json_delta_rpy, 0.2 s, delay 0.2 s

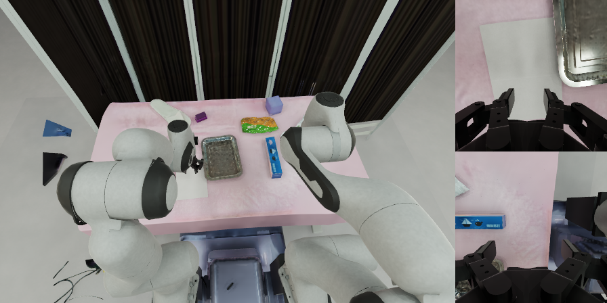R 324 -243 312, -1 -1 -100, -100 -3 1, 85. L 433 187 101, 0 0 -100, -6 -100 0, 40. Camera -104 45 1101, 53 -3 -85, -6 -100 -1

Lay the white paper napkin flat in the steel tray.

{"left": {"position": {"x": 1.2, "y": -0.3, "z": -5.8}, "rotation": {"roll": 0.0, "pitch": 0.0, "yaw": 1.8}}}
